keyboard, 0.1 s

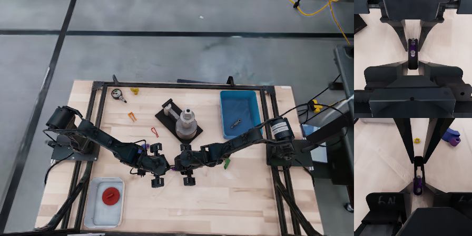R 8 1014 215, -64 77 -5, -9 -1 100, 18. L -36 976 211, 58 82 5, 9 0 -100, 15. Camera 1031, 1 91 42, 100 -1 0

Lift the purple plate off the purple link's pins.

R> d3 s2 q3 x18 L> x15
